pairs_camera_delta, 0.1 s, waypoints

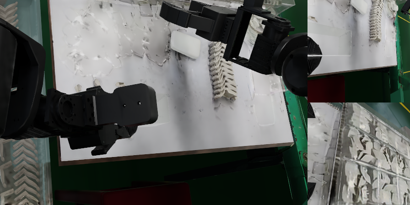R 36 -203 759, -73 -44 52, 65 -20 73, 94. L -45 38 647, 40 10 91, 10 98 -16, 2. Camera 697, 43 -27 -86

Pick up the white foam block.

R: position x=+14 y=+12 z=+38 rotation rx=-15.6 ry=+7.7 rz=+4.9 | L: position x=+0 y=+0 z=+0 rotation rx=+0.0 ry=+0.2 rz=-0.1 grip=-2
